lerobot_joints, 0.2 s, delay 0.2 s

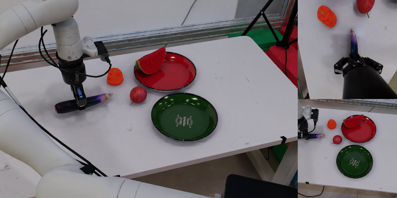R joints -127 -31 -27 -98 -69 -99 -16, 424 323 38, 0 0 -100, -78 -62 0, 35. Camera -278 -113 813, 70 19 -69, 26 -97 0
{"j1.pos": -126.9, "j2.pos": -31.0, "j3.pos": -27.4, "j4.pos": -98.1, "j5.pos": -69.0, "j6.pos": -98.6, "j7.pos": -15.8, "grip.pos": 39}

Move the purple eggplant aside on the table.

{"j1.pos": -121.3, "j2.pos": -33.6, "j3.pos": -24.7, "j4.pos": -111.6, "j5.pos": -61.0, "j6.pos": -98.1, "j7.pos": 5.2, "grip.pos": 0}
